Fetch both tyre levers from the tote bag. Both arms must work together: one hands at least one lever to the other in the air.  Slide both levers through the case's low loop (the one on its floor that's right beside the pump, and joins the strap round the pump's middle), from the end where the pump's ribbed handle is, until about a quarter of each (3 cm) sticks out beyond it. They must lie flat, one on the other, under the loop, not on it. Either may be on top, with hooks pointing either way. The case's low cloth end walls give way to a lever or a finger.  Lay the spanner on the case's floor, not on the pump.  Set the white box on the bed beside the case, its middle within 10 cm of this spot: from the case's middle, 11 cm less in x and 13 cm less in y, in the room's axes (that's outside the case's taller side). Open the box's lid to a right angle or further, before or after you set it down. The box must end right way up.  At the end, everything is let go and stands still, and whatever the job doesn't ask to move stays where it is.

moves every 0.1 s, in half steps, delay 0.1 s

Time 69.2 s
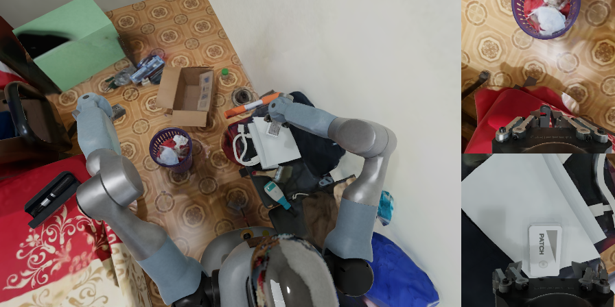C570 R557773392511595529406500534077e592645315 L375739342474596487574512434017e436631280

L430496495485496529500
L448500498489496522500e527532540
L451512489488498513500
Re512508502 L437518474484498512500
Re515510500 L453520477487498508500
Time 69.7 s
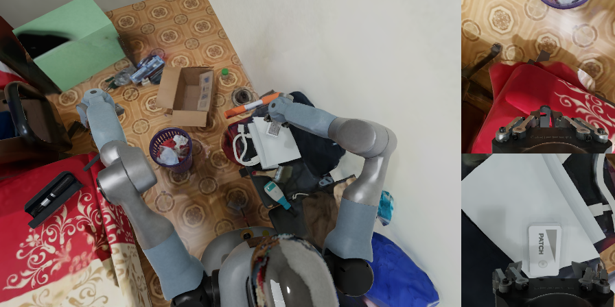C570 R558773392511595529406501534077e593645315 L362739340461589477574515434017e438638287

L462528469490498499500
L458536462489500494500
L454542454487498494500
L464538461490498493500
L469528471496500492500
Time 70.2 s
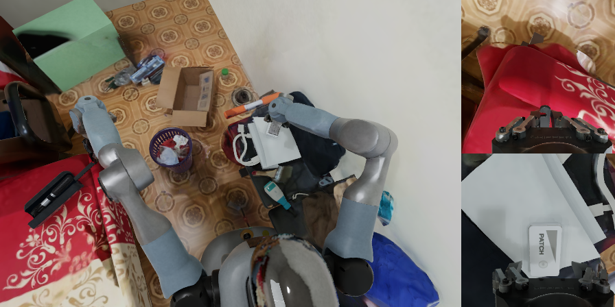C570 R557774392511595529406500534077e594646315 L354747331464588468575506434017e433647289

L472522475497500495500
L478520476497500495500
L486516483
L486514485
Re510508501 L487512488499500497500
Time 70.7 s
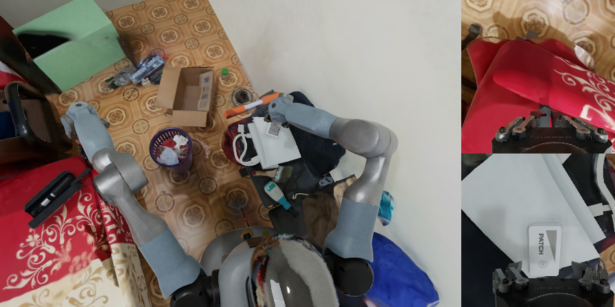C570 R557774392511595529406500534077e595646315 L349750327467589467575503433017e429652288

Re510508501 L486514485e494520505
L488512486497498497500e496520505
L485508487
L486510491
L490508491
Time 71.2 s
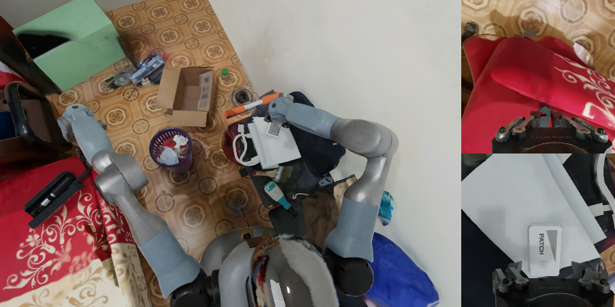C570 R558774392511595529406500534077e596647315 L347752325469589466575501434017e428654289

L496506492
L497504495
L497504495
L497502497
L497502497
L497502497
L497502497
hold
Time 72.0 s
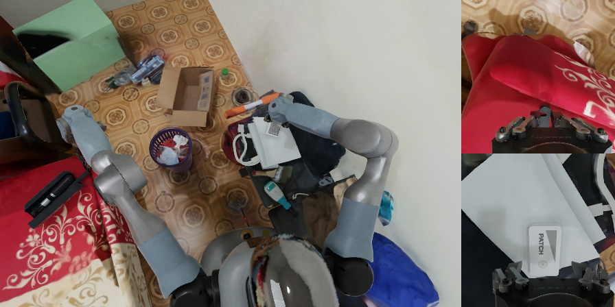C570 R557774392511595529406500534077e596647315 L346752324469589466575501434017e426655288

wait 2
L497502497
L492502493501500498500
L486502485
L479502481503500497500
L477502478
L479500474503500497500
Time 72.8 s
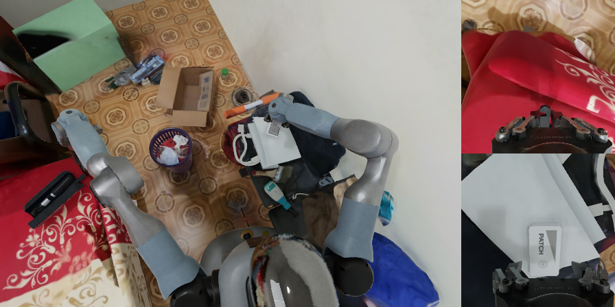C570 R557774392511595529406500534077e596647315 L341753320471590467575500434017e424654286

L481500475503500497500
L479498474
L481498475
L482498478
L486498483
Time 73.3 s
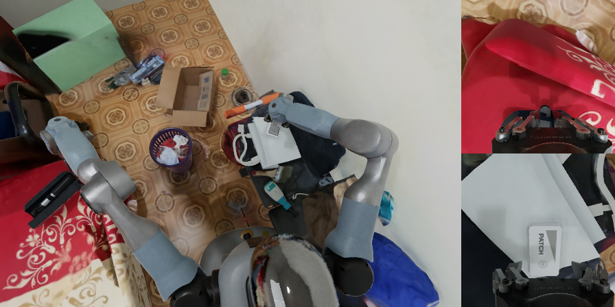C570 R557774392511595529406500534077e596647315 L337754315472591468575500433017e421653283

L490498486
L497498495503500499514
L500498500503500499508
L502498501501500498506
hold
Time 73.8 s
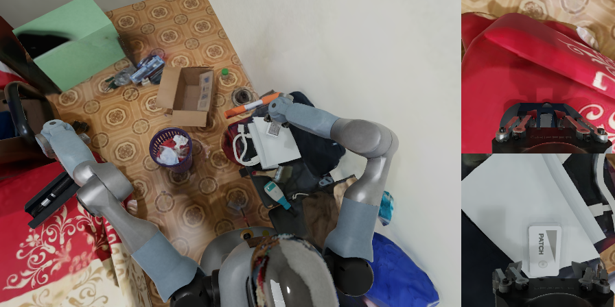C570 R557774392511595529406500534077e596647315 L335753313472591469575500433026e420652281

hold
hold
L510498509
L515494517
L516492522
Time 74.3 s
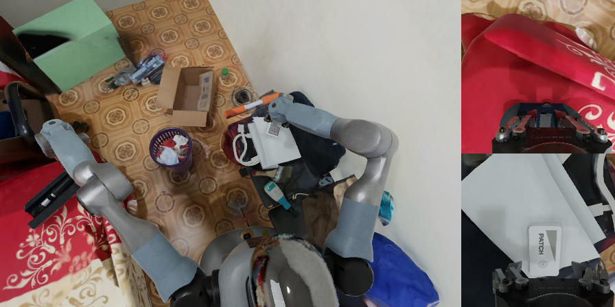C570 R557774392511595529406500534077e596647315 L337753314473591469575499434026e421651282

L512496521503500509475
L512500516506498514475
L515500511506498514484
L511502504508498521500e541456509
L508508500511498531500e549452509
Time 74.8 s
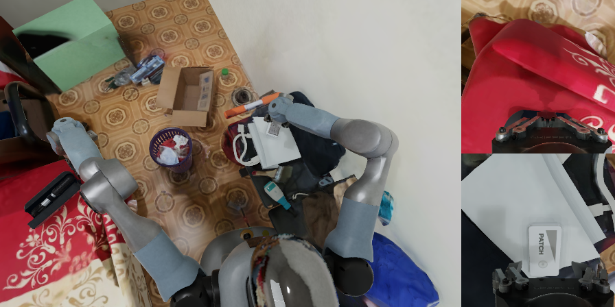C570 R557774392511595529406500534077e596647315 L338753318461588474575514435000e426646283

L511508493508496528500
L512508489506496521500
L507504498503500509500
L508502500
L501496503
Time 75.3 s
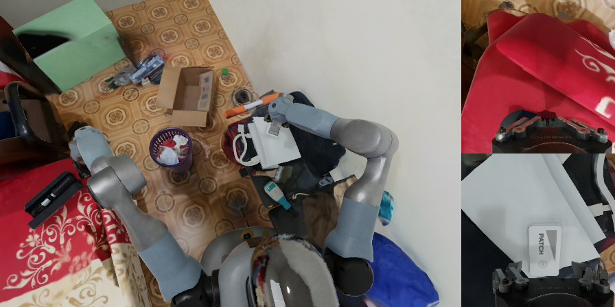C570 R557774392511595529406500534077e596647315 L339755317448583477573528438000e432640284

L499496502e509500505
L499496502e508500507
hold
hold
hold
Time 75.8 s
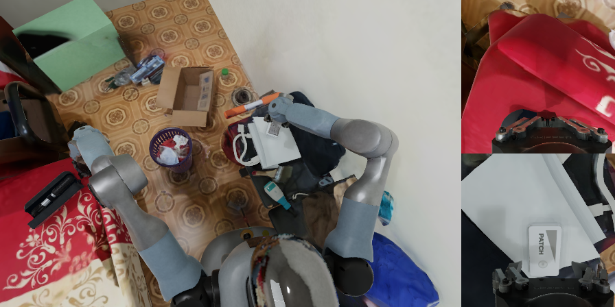C570 R557774392511595529406500534077e596647315 L339754317448583477573528438000e433640285

L502502501
L502504501
L500508500
L500510500
L500512500e512512514
L499512502e514514517
L496510501
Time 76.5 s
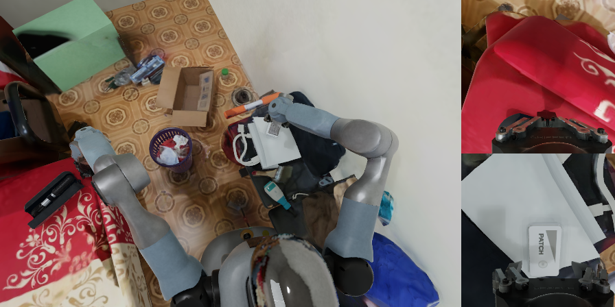C570 R557774392511595529406500534077e596647315 L339756318448583477573529438000e434641286

L498514499
L500500500
L500500500
hold
hold
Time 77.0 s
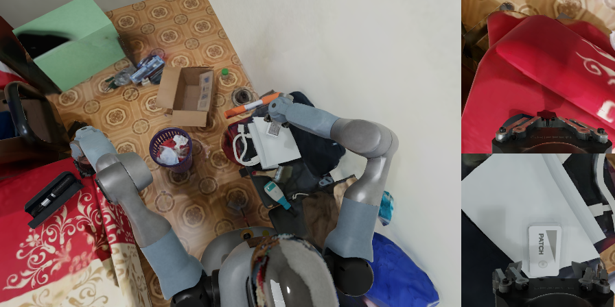C570 R557774392511595529406500534077e596647315 L339756318448583477573529438000e435642288

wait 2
L497500495499500502500
L497498491497498503500
L493498483486496504500
L488498479475496505500
L480496483468496507500
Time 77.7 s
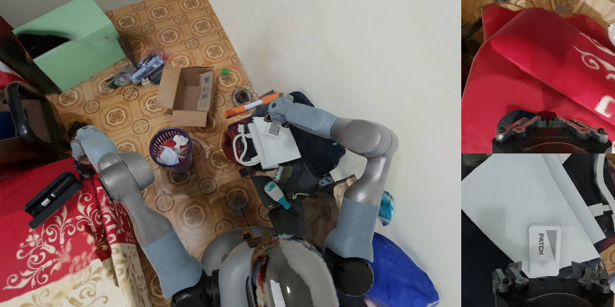C570 R557774392511595529406500534077e596647315 L338756314448578466574522437000e435650291

L476498482467496506500
L474498483466496508500
L471498478466496508500e499604525
L475502480477498505500
L480502485491500503500
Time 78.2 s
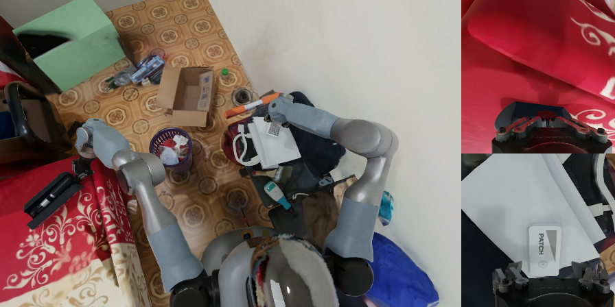C570 R557774392511595529406500534077e596647315 L333755309446565446576510435000e436665296

L486504485
L488504484
L501496498
L512488510
L524466524
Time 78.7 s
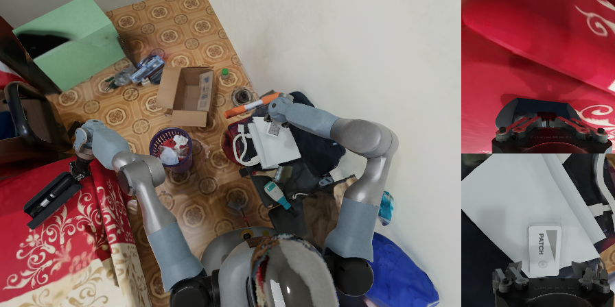C570 R557774392511595529406500534077e596647315 L332755307446564445576509436000e436666296

L528444538504502501500
L517418533512504502500
L508404513516502503500
L502396494518500503500
L506398487518502502500
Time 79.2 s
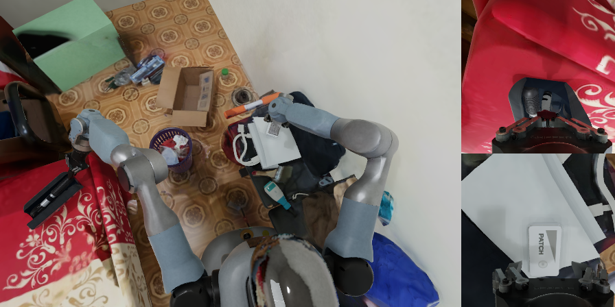C570 R557774392511595529406500534077e596647315 L335736313444568452575516435000e441651294

L508402473520502502540
L510406461522502503540
L512430462518500502540
L510450468512500502540
L507478483506500500539
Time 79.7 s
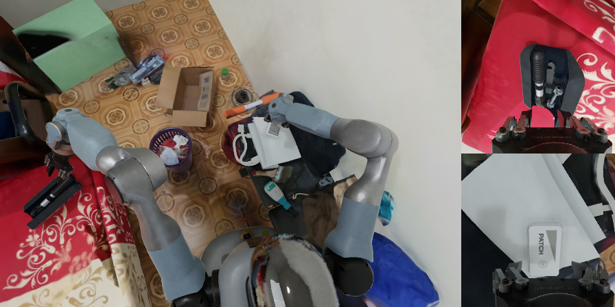C570 R557774392511595529406500534077e596647315 L337717305442573464573527437059e447628284

L504492495502500501527e497482484
L500498500502500501512e493492489
hold
hold
hold
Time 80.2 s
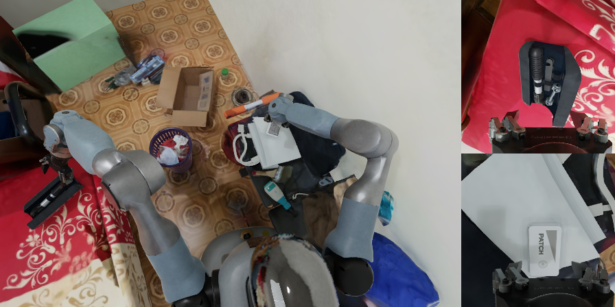C570 R557774392511595529406500534077e595648316 L337716305442573465573528438078e447625282

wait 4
R500518506
R503538511
R504558514
R507566519
R507560517
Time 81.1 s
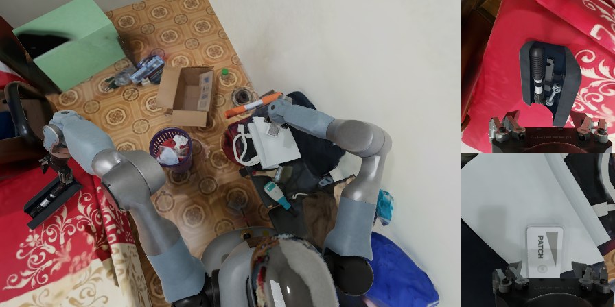C570 R558783395511595529406500534077e594653318 L337716305442573465573528438078e447625281

R506548514 Le488494490
R505530512 Le487494488
R502518507 L503502503
R501508504499498502473
R497502501499498502473
